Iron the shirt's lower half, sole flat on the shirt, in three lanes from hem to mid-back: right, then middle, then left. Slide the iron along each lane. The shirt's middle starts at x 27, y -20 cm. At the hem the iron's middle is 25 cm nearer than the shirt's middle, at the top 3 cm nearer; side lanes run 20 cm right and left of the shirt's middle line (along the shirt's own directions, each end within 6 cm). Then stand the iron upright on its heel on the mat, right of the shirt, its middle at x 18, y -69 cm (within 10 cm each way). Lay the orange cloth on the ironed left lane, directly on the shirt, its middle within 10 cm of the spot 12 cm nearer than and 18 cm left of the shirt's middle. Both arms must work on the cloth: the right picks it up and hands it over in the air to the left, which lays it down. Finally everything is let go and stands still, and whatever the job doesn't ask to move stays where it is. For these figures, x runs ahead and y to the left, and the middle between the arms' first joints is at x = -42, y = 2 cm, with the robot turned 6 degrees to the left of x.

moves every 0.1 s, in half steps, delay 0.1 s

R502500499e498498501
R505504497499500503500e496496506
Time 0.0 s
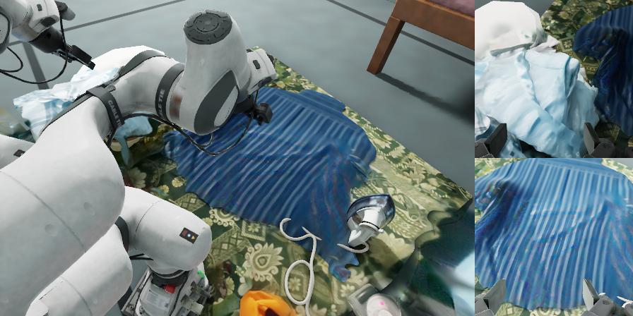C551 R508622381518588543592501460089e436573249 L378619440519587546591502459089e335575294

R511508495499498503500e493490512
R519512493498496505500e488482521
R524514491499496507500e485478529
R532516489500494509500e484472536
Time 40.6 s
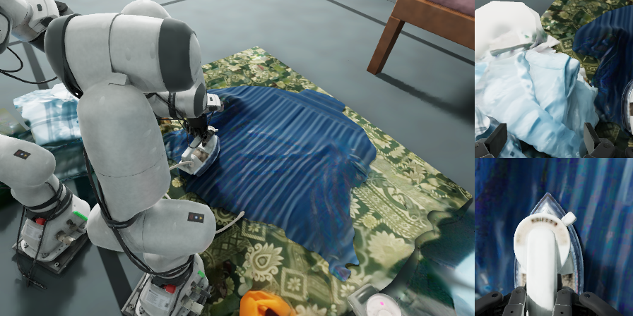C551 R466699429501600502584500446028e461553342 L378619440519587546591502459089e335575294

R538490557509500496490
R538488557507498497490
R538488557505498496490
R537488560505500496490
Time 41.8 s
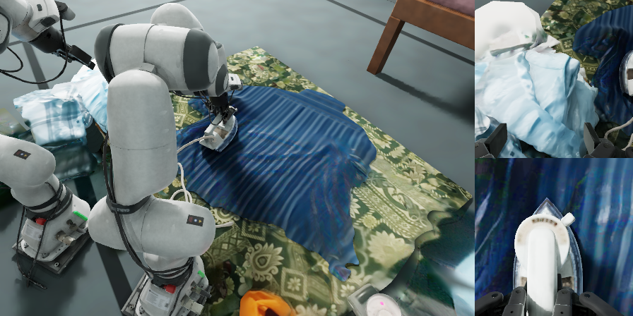C551 R486698460504600507584500447028e466565359 L378619440519587546591502459089e335575294

R530478550504500498490
R528474544
R524468537505500497490
R523462533507500497490
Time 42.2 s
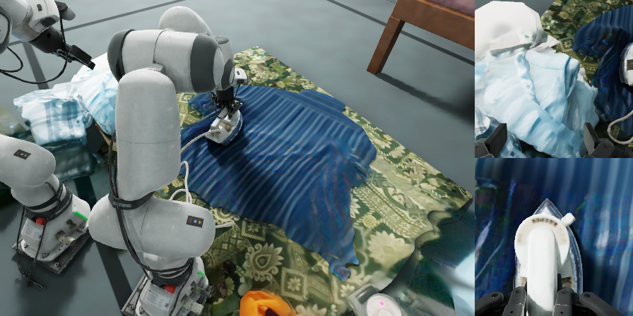C551 R491698469505600508584500446028e468569364 L378619440519587546591502459089e335575294

R516456524508500494490
R510454515508498494490
R501450502512500492490
R497446493514500491490
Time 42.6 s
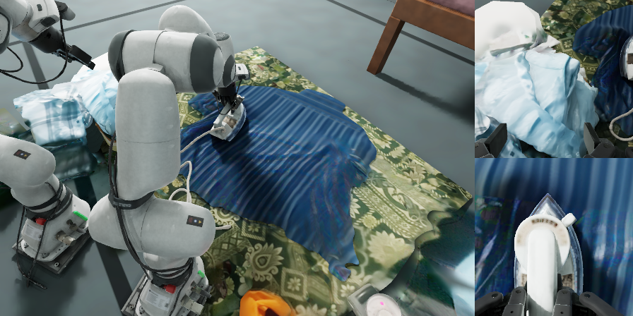C551 R493694472508599513585500447028e467568362 L378619440519587546591502459089e335575294

R498440481517500490490
R499436474517500490490
R508428470517500490490
R511426464515500490490
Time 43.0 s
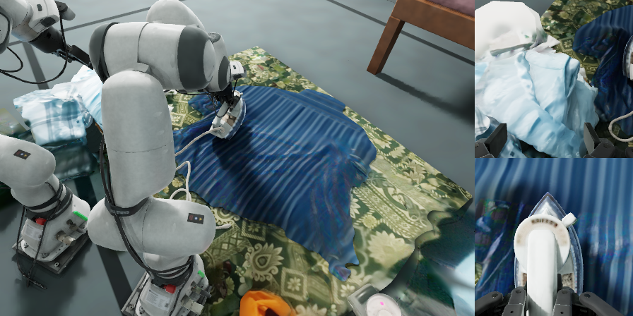C551 R492687468514597522585500447028e465562355 L378619440519587546591502459089e335575294

R514430469514500491490
R511438477512500492490
R507458492507500497490
R504470505
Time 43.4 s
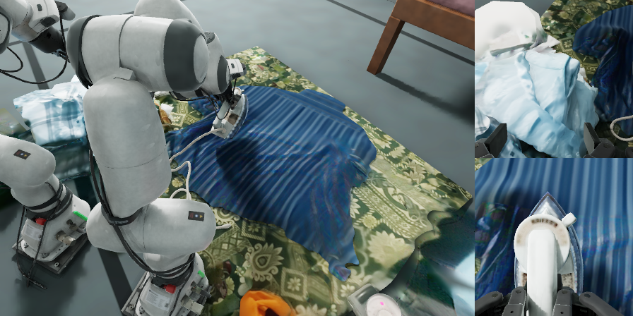C551 R494678460518594528585499447028e464555345 L378619440519587546591502459089e335575294

R505476511
R505476511
R503474512
R503480505
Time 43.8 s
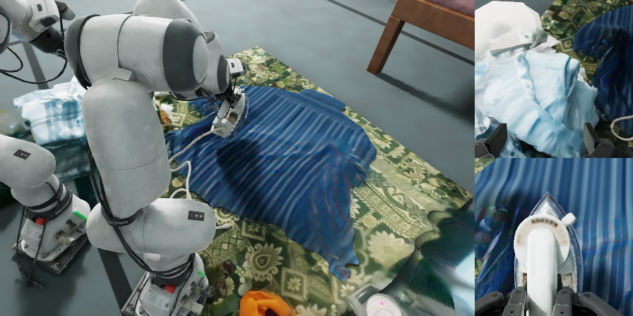C551 R494677461518594529585500447028e464555345 L378619440519587546591502459089e335575294

R502492499
hold
R501496502
R499496503
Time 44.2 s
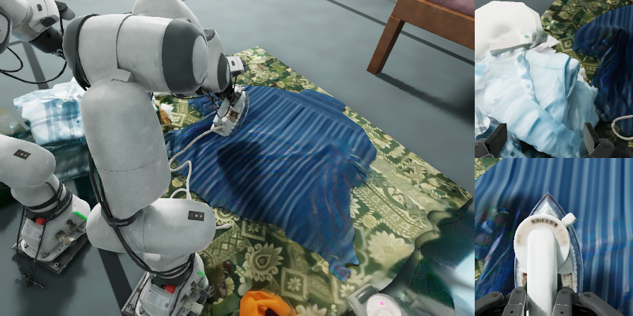C551 R494675461519594530585500447028e464554344 L378619440519587546591502459089e335575294

hold
hold
hold
R515498490502498499490
R531498481502496499490
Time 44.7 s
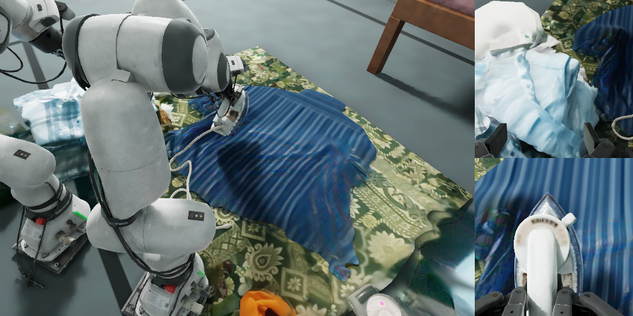C551 R495675461519594530585500447028e464554343 L378619440519587546591502459089e335575294

R551498467502492499490
R556498460500490500490
R554498461503488501490
R551496462503488501490
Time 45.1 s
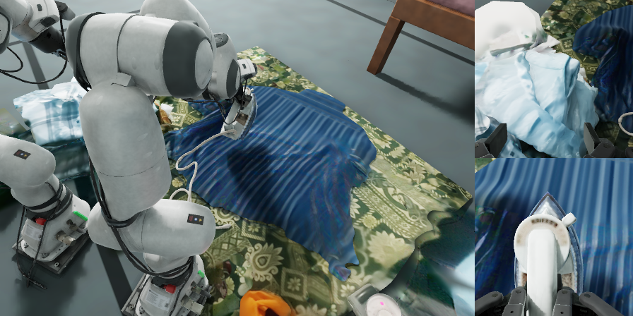C551 R505675455518593532588499452028e466552340 L378619440519587546591502459089e335575294

R551496462503490501490
R553496462501490502490
R553498463503490501490
R553498463503490501490
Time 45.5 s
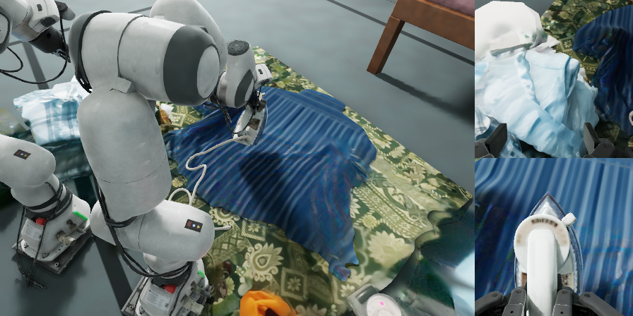C551 R519674446515593534592500460028e470551335 L378619440519587546591502459089e335575294

R552498464502488499490
R552496464503488501490
R553494463503490501490
R553496463503490501490
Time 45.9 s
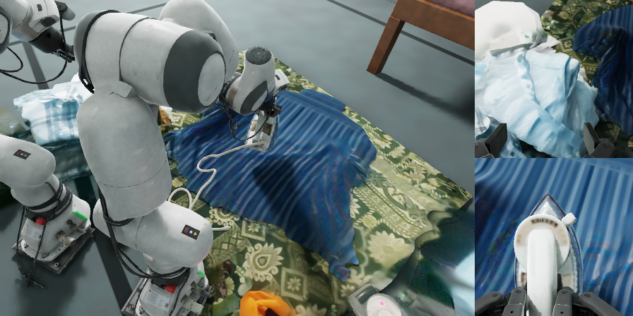C551 R529674439513592536594500467028e472550332 L378619440519587546591502459089e335575294

R551496462503490501490
R550496465503490501490
R552496464503490501490
R554496465503490501490
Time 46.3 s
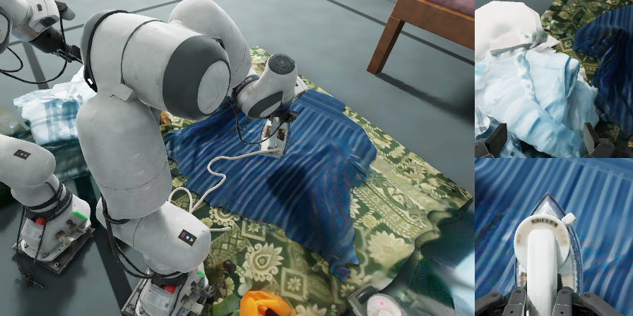C551 R541673430510592538597500474028e474550330 L378619440519587546591502459089e335575294

R554496465503490501490
R555496467503490501490
R553498468503490501490
R555498467503490501490
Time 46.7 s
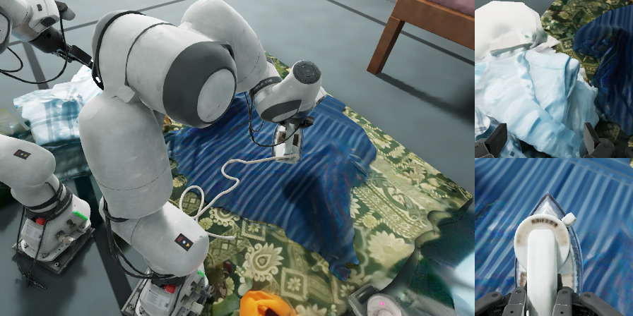C551 R553673422508591540598500481028e477550329 L378619440519587546591502459089e335575294

R555498467503490501490
R555498467503490501490
R553498468505490502490
R553498468510492502490
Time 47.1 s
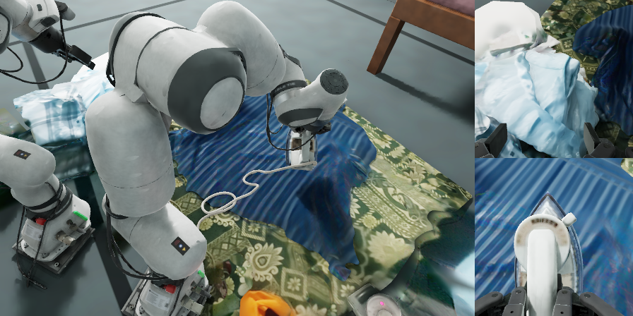C551 R565672414505591541599499489028e481551328 L378619440519587546591502459089e335575294

R553496468516496501490
R554496470522498500490
R552498470527500500490
R555498471527500500490
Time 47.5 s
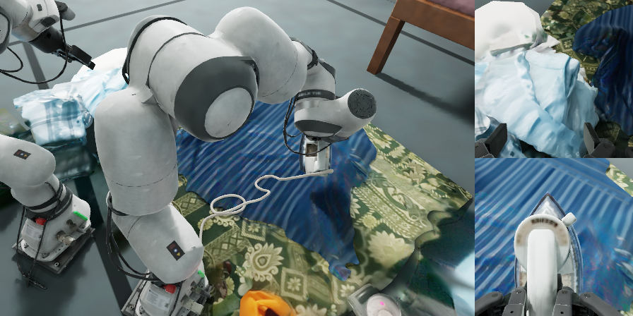C551 R577672406505586552600499492028e486552327 L378619440519587546591502459089e335575294

R557496471526500499490
R555492471527500500490
R553492472529500500490
R555494471529500500490
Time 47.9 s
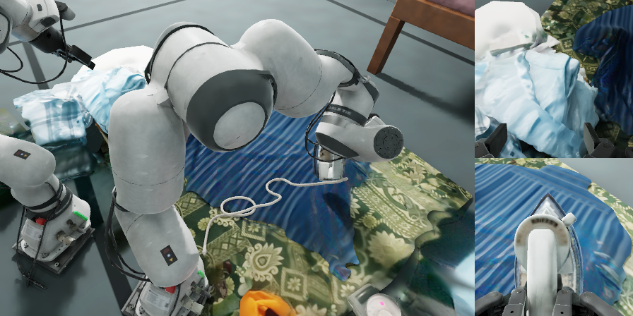C551 R589671398506575566600499492028e493554325 L378619440519587546591502459089e335575294

R556494473527500500490
R555494471527500500490
R557488475529500500490
R556488473530500499490
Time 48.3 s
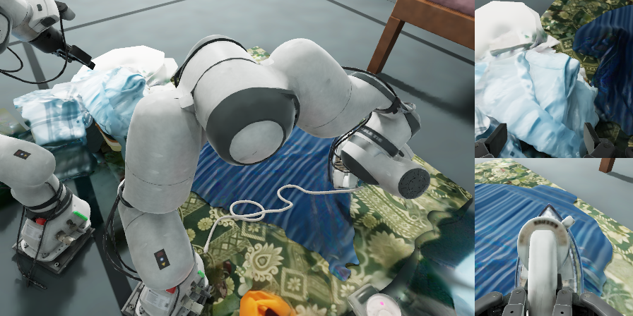C551 R601671390507563577600499492028e501559324 L378619440519587546591502459089e335575294

R555492471529500501490
R555492471529500501490
R558488472529500500490
R558486472530500499490
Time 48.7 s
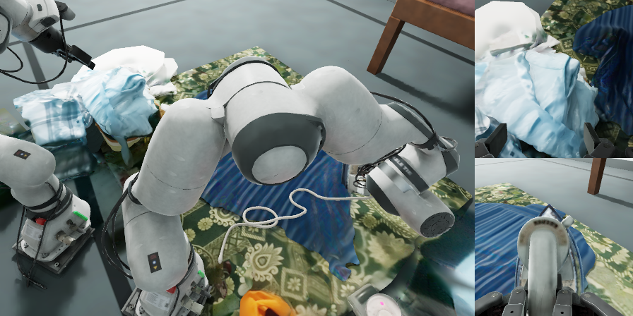C551 R614671382508547588600499492028e513567320 L378619440519587546591502459089e335575294

R557486471531500501490
R555486471531500501490
R556492478531500501490
R555496485533500500490e555570462
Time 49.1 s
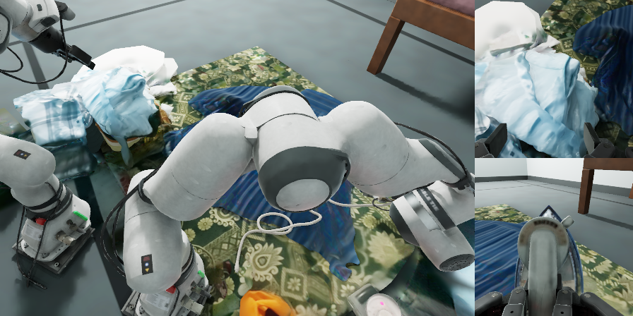C551 R625670375509533594600499491028e523577315 L378619440519587546591502459089e335575294

R551512500533498500490e557584466
R549526510533500500490
R545530520531500501490
R539526521529500501490
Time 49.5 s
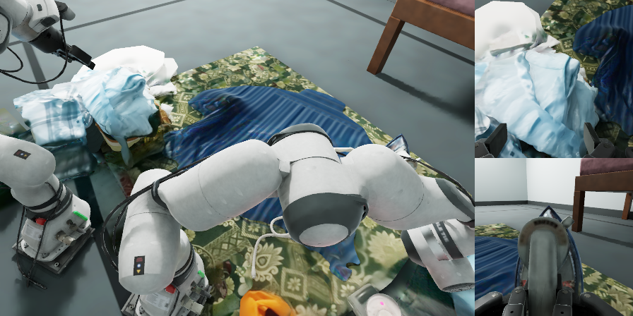C551 R635676374509515598600499491028e533592310 L378619440519587546591502459089e335575294

R528508511523500502490
R521502503521500501490
R515506504518500500490
R512508507516500501490
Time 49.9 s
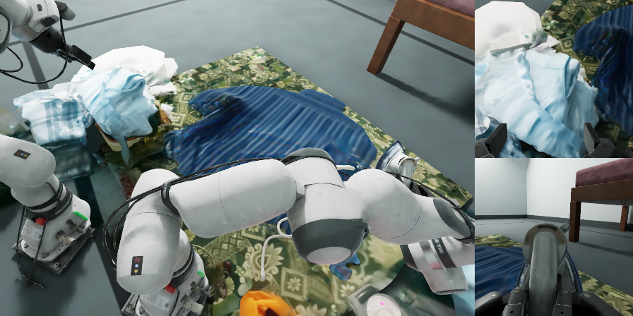C551 R641682376508507599600498492028e538606309 L378619440519587546591502459089e335575294

R500500500500500500490
R500500500500500500490
R496488502
R489470514512502506490
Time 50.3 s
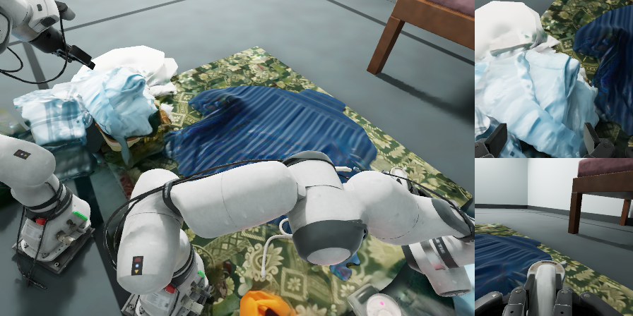C551 R642686375509511599600496492028e538607309 L378619440519587546591502459089e335575294

R486470509509500505490e495482498
R495484498506500504490e498492496
R494486496509502505490
R495490503508500503490
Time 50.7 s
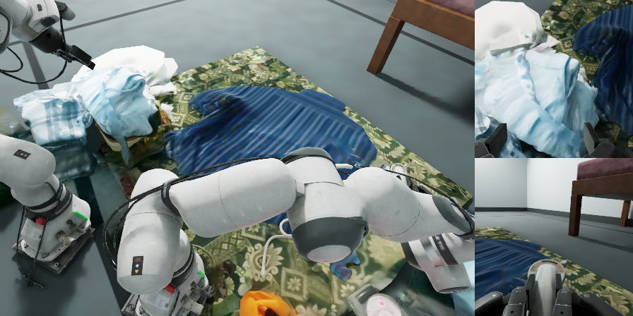C551 R641683376508510599600497492027e538606309 L378619440519587546591502459089e335575294

R495492504508500503490
R497492504508500503490
R496492502508502503490
R498494501
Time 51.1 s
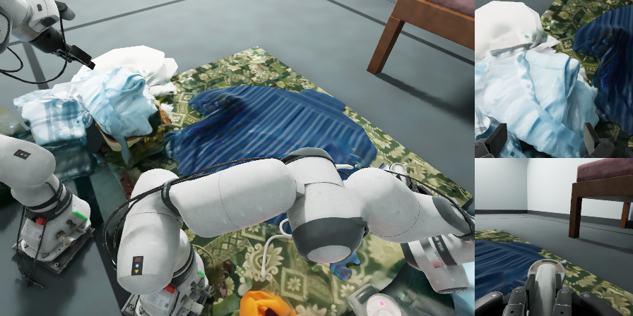C551 R641682376509508599600498491027e538606309 L378619440519587546591502459089e335575294

hold
hold
hold
hold
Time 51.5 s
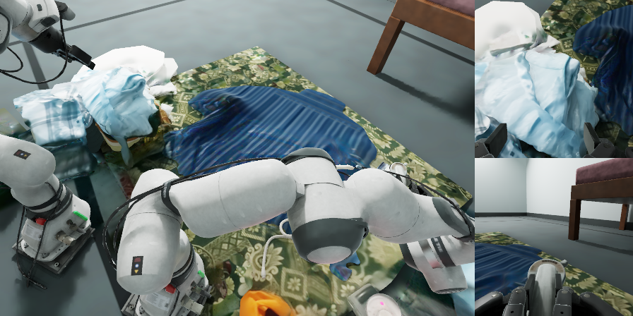C551 R641682376509507599600498491027e538605309 L378619440519587546591502459089e335575294

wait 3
R500504500494500501490
R500508500489498501490
R500514500483498502490
R500518500481500502490
R499520498479500501490
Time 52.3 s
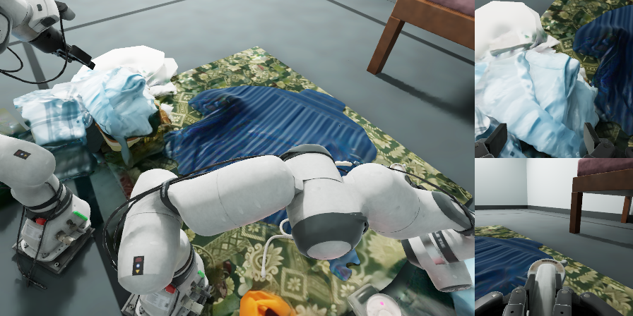C551 R641684376508516598600498492027e537603311 L378619440519587546591502459089e335575294

R498522496479500501490
R498522496479500503490
R499522494479500501490
R499518494485500501490
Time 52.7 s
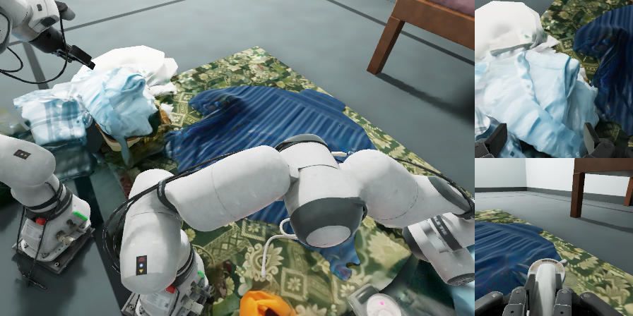C551 R640686377508527596600498492027e536600314 L378619440519587546591502459089e335575294

R501520493485500501490
R499522494483500502490
R501526493479500501490
R500522496483500502490
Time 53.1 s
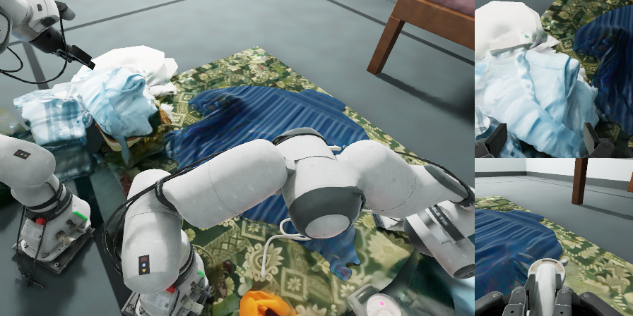C551 R640688376507537593600499493027e535598316 L378619440519587546591502459089e335575294

R499514494491500500490
R500512491
R502510490
R503510492
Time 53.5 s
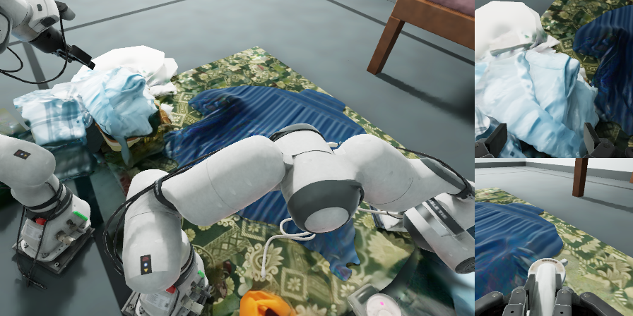C551 R640689377507541591600499493027e534597318 L378619440519587546591502459089e335575294

R503510492
R503510492
R501510493
R498508496
R499508498
R499506498
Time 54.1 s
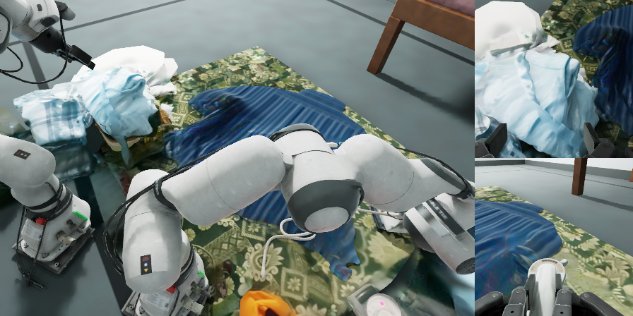C551 R641690376507542591600499493027e534597318 L378619440519587546591502459089e335575294

R499506498
R499506498
R499506498
R499506498
R499506498
R499506498
R499506498
R499506498
R498500501
R495494503503500501490
R494486505505500502490
R490476507506500504490
R489470510509500505490
R490464511509500505490
R496466511508500503533
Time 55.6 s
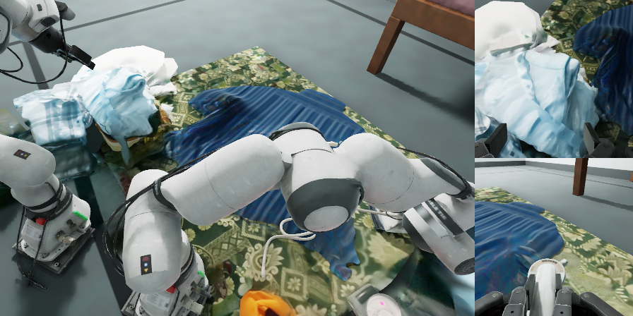C551 R639689376507541591600500493027e534596318 L378619440519587546591502459089e335575294

R501468511507500501533
R503468510507500501533
R500490504503500501524
R498500505503500501514
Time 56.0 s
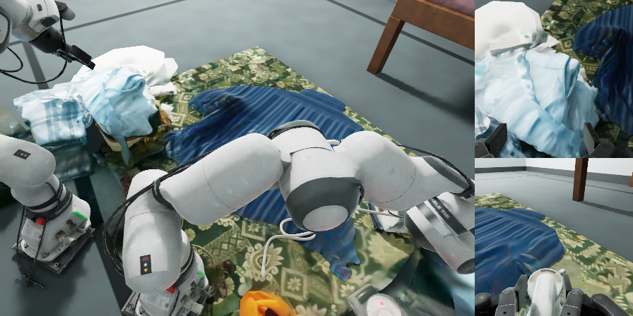C551 R639685376507539592600500493051e533594317 L378619440519587546591502459089e335575294

R499496507
R501494502
R500496500
hold
